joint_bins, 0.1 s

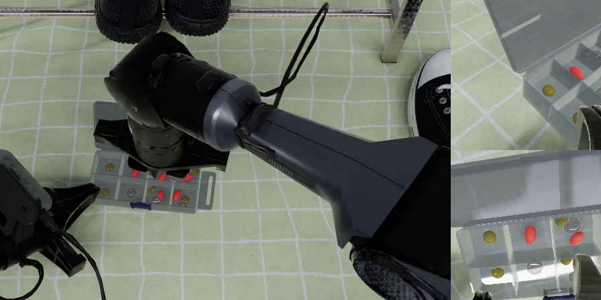R joints 50 128 -103 -2 67 65, 297 50 52, 3 3 -100, -23 -97 -3, 18. L joints -6 112 -10 40 -70 5, 270 144 31, 61 -65 -45, -72 -69 1, 0. Camera 12 -1 714, 42 -3 -91, -1 -100 2

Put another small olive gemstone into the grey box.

123 122 138 128 125 137 55 128 128 128 128 128 128 0
